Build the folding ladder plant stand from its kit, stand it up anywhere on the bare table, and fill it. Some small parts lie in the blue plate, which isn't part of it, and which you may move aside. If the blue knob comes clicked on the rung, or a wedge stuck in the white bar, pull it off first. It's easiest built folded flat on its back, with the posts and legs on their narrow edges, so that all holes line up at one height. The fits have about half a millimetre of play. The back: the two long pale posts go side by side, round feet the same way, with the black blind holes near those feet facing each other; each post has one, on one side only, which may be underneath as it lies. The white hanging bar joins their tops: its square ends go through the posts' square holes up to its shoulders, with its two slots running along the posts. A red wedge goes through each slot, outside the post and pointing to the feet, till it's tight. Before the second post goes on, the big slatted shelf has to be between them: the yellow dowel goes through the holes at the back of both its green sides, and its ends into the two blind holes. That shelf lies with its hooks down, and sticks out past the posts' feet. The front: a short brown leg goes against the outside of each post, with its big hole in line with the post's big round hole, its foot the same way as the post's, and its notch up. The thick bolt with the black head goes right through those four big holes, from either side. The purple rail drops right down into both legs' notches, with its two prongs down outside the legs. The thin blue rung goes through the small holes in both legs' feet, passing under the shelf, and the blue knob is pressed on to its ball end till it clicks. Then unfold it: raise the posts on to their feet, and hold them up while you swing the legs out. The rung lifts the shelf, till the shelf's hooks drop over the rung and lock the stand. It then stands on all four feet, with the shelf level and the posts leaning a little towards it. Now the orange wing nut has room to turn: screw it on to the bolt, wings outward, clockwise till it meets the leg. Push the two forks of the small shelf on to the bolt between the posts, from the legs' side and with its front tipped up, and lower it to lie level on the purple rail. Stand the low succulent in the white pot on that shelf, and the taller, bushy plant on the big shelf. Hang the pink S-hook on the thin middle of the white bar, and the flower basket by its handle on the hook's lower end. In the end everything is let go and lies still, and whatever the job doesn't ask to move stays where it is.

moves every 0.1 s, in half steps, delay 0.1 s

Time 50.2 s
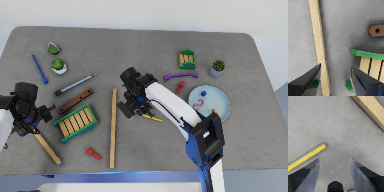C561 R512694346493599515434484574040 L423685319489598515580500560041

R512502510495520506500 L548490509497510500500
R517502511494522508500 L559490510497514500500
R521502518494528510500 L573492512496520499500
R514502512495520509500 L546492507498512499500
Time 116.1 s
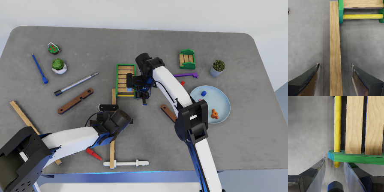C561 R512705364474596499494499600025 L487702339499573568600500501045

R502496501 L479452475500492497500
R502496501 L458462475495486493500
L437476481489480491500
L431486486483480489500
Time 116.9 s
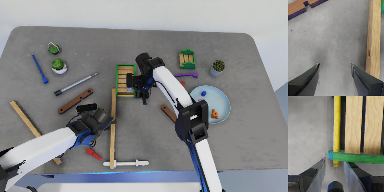C561 R512705364473596500494499600025 L468696329493584553598495520045

L438488490485482490500
L435488490485482490500
L437490491486482491500
L438490490486484491500
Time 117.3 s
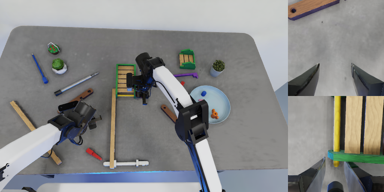C561 R512705364473596500494498600025 L455696326492591541594493533045

L435490490485484490500
L437488491486486491500
L438486493486486491500
L434484494486484491500
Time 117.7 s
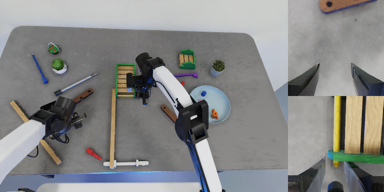C561 R512705364473596500493499600025 L443697322493596527589493546045

L439486496488486493500
L437488494488486493500
L433488493488486493500
L433488496490486494500
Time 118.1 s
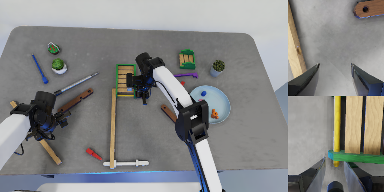C561 R512705364473596500493499600025 L430696319496599515582495557045

L444488498491488495500
L453488500493492496500
L462488502494494498500
L468488504498496499500
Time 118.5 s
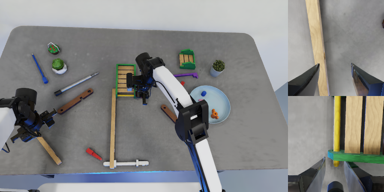C561 R512705364473596500494498600025 L421696317500600504575497566045

L473490504500496500500
L481488507
L482490509502500501500
L483488511503500500500
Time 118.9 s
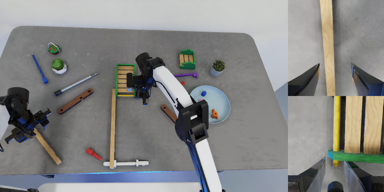C561 R512705364474596500494498600025 L417696316501600501573498568045

L479490509502498501500
L481488507
L481490507502498501500
L487490510
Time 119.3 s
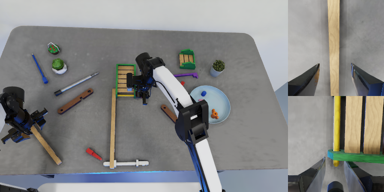C561 R512705364474596500494498600025 L414696315503600498571499570045

L491490511
L495488512507502504500
L494488513507502504500
L494490513507502504500
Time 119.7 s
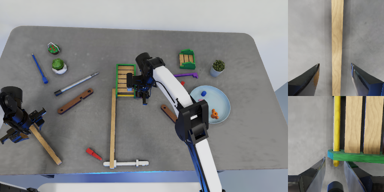C561 R512705364474596500494498600025 L413696315503600497571499571045

L494490513507502504500
L495490512507502504500
L495490512505502504500
L495490512505502504500
L495490512507502504500
L495490512507504504500
L495490512507502504500
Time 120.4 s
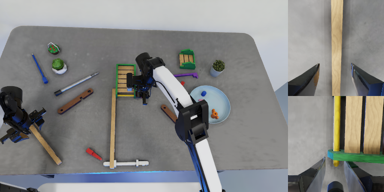C561 R512705364474596500494498600025 L413696315503600498571499571045

L494492510505502504500
L494492510505502504500
L495492512505502504500
L494490513507502504500
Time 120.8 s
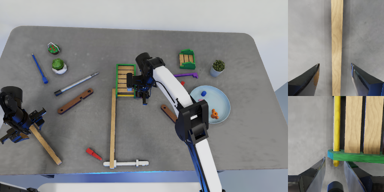C561 R512705364474596500494498600025 L413696315504600497571499570045

L494490513507502504500
L494490513507502504500
L495490512507502504500
L495490512507502504500
L495490512507502504500
L494490510505502504500
L494490510505502504500
L495492509
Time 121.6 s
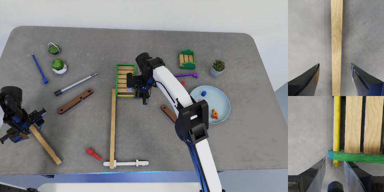C561 R512705364474596500494498600025 L413695315503600498571499570045

L495494509505502504500
L495494509505502504500
L495494509
L495494509
L495494506
L495494506
L496494507
L496494507
L495494506
L495494506
L494494508
L494494508
L495494506
L495494506
L494494508
L494494508
L495494506
L494494508
L494494508
L494494508
L494494508
L494494508
L495496506
L496496505
